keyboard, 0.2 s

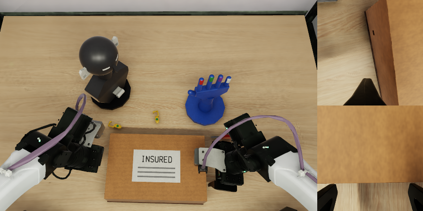R 154 812 163, -42 91 1, 4 1 100, 79. L -165 797 185, 30 95 11, 94 -27 -22, 0. Camera 871, 1 92 40, 100 -1 0

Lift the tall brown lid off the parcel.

L> d4 f3 s1 k1 q2
